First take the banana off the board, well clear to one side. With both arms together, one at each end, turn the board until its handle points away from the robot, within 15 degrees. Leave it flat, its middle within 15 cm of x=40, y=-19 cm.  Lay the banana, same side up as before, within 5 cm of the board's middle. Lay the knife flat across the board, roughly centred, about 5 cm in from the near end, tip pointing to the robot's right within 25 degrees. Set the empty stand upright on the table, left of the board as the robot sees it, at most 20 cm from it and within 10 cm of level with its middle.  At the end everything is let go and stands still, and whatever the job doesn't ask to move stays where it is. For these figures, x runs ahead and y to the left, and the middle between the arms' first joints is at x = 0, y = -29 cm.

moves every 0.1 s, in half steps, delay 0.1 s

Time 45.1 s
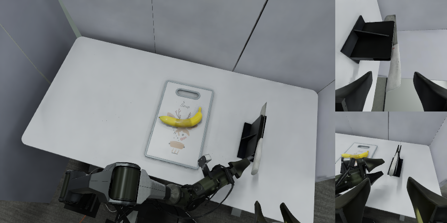C567 R571671256506547588600497495060 L567699289587515547516401503070

L557498514510502486500
L555498516510502486500
L546496519508500491500
L534496516505500496500
L521496514
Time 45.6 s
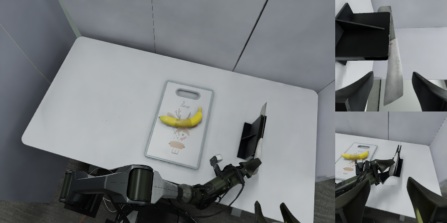C567 R571671256506547588600497495060 L577699290588506547507400499066

L516500510
L508506506503502503460
L504508505501502504460
L502506506501502504460
L502504506501502504467
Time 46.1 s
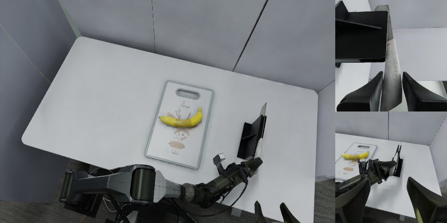C567 R571671256506547588600497495060 L579699291588504548505400499031

L502504506501502504472
L502504506501502504472
L502504506501502504472
L502504506
L503504503
L503504501
